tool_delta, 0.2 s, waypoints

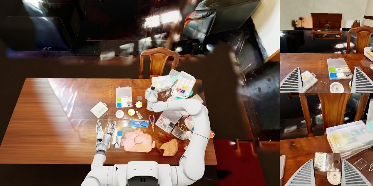R 118 1255 606, 6 76 65, 99 3 -13, 65. L -237 1137 294, 1 35 94, 100 -1 -1, 119. Camera 1415, 1 91 42, 100 -1 0

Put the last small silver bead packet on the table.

R476483512502501497495
